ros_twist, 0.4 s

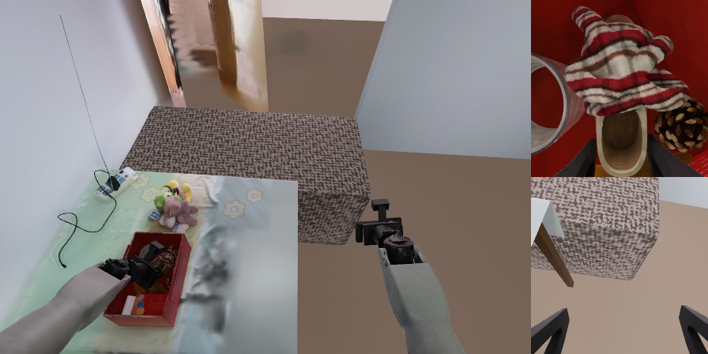R 584 -286 234, 76 -7 -65, 2 -99 14, 89. L 479 446 63, 34 -20 -92, -51 -86 -1, 40. Base. Camera 159 62 995, 63 0 -78, 1 -100 0

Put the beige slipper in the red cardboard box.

right_twist: {linear: {x: 0.000, y: 0.000, z: 0.000}, angular: {x: 0.00, y: 0.00, z: 0.00}}
right_gripper: {position: 0.089}
left_twist: {linear: {x: 0.001, y: 0.005, z: -0.046}, angular: {x: -0.02, y: -0.02, z: 0.01}}
left_gripper: {position: 0.037}
cmd_vel: {linear: {x: 0.000, y: 0.000}, angular: {z: 0.000}}
